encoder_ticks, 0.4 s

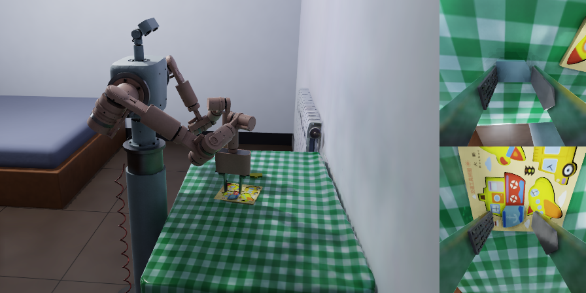R joints -34 95 31 -71 46 101 -19, 396 -57 42, 1 7 -100, 98 -20 0, 57. L joints -116 -89 152 -112 -29 118 -75, 344 183 31, -1 -6 -100, 1 -100 6, 48. Camera 518 -1776 869, -10 93 -34, 99 10 0
1657,3126,2403,1244,2575,3192,1833,57,732,1035,3772,777,1723,3389,1200,48

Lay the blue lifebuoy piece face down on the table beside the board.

1661,3136,2397,1256,2568,3199,1834,57,759,1009,3756,784,1772,3413,1232,43
